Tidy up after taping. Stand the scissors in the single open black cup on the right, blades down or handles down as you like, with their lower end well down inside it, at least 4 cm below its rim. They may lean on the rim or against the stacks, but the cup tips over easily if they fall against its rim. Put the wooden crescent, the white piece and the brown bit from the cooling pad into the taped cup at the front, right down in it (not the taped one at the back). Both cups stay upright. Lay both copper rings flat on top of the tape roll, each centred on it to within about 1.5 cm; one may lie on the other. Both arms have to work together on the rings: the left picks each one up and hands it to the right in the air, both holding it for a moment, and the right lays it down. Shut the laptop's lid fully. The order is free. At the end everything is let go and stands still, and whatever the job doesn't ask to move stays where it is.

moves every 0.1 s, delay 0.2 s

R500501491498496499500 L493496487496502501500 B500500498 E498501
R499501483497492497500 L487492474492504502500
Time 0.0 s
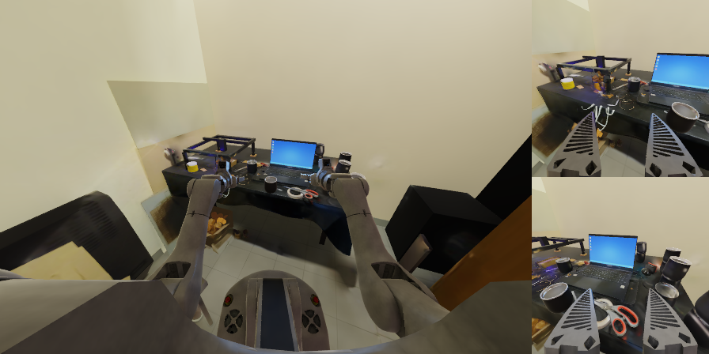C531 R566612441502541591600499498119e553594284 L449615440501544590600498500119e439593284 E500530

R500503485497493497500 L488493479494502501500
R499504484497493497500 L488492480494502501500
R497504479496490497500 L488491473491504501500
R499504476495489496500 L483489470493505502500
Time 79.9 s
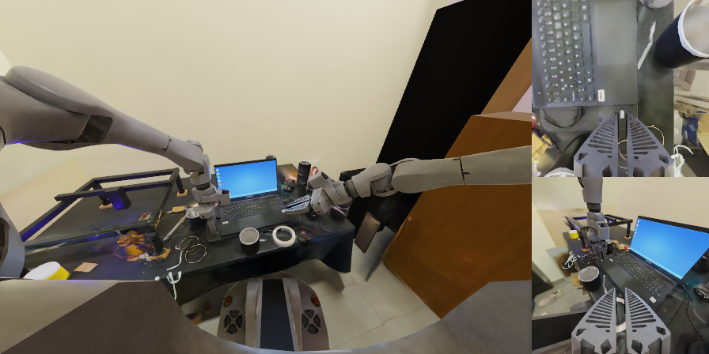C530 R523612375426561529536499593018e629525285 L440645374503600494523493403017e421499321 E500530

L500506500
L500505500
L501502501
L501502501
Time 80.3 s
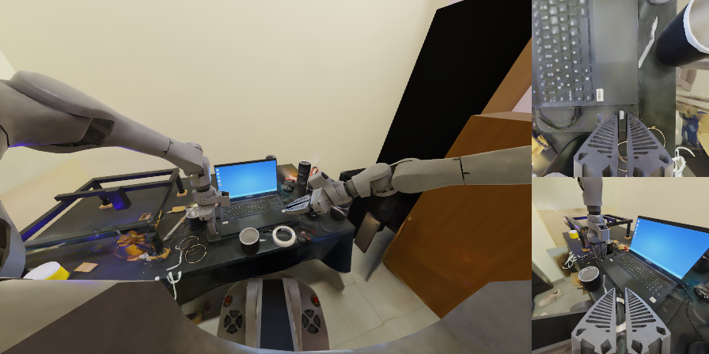C530 R523612375426561529536499593018e629525285 L440647374503600494524493403017e421501321 E500530

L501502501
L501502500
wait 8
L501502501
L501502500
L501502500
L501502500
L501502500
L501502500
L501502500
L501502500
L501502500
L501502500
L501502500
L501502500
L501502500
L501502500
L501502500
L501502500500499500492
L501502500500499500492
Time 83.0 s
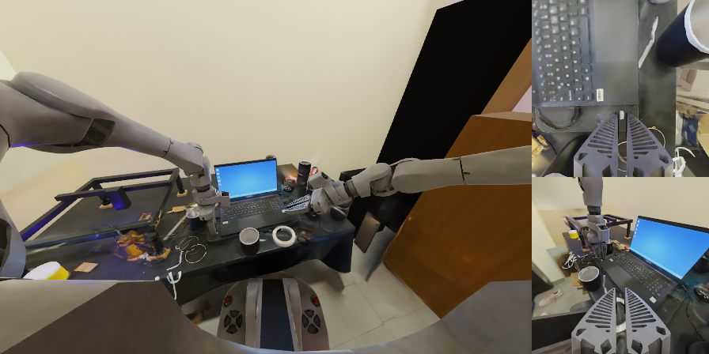C530 R523612375426561529536499593018e629525285 L440647374503600494524493403016e421501321 E500530

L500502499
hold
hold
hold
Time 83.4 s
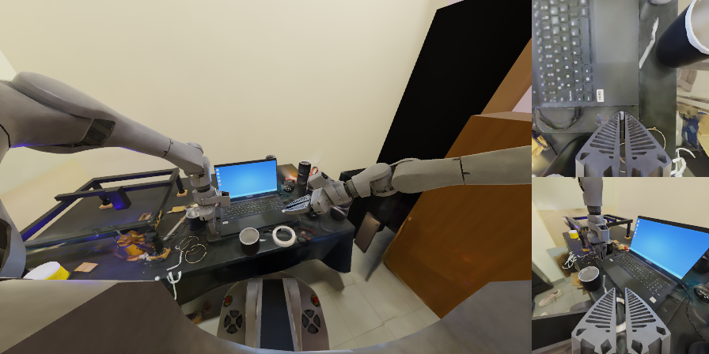C530 R523612375426561529536499593018e629525285 L440647374503600494524493403008e421500321 E500530

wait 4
L500494500
L500486500
L500476500
L499470501
L499480502
L499492502
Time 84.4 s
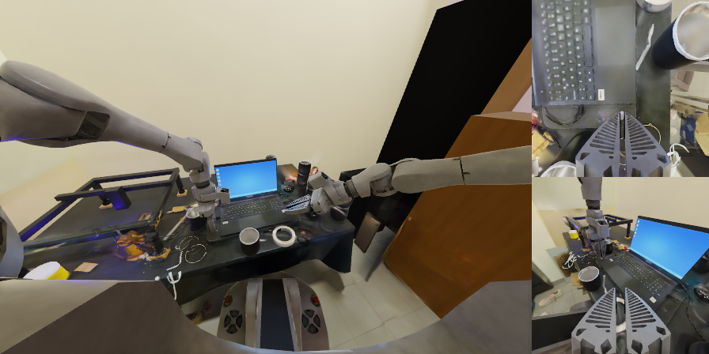C530 R523612375426561529536499593018e629525285 L441641373503600493524493403008e420497320 E500530

L498499499
L499500499
hold
hold
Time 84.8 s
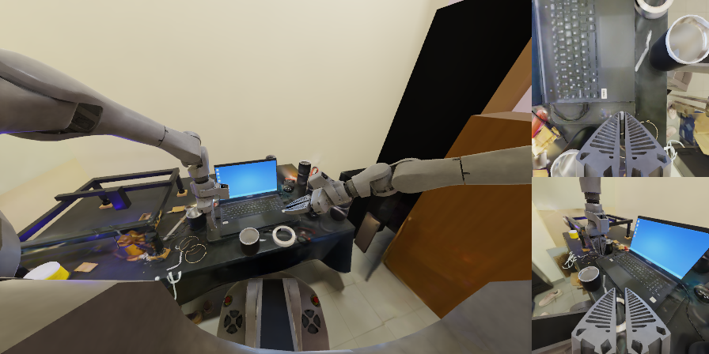C530 R523612375426561529536499593018e629525285 L440637374503600494524493403008e420494318 E500530

hold
L505485497500495501500
L510470496500491501500
L518461496502488501500
L524460493502485501500
L526473489502486502500
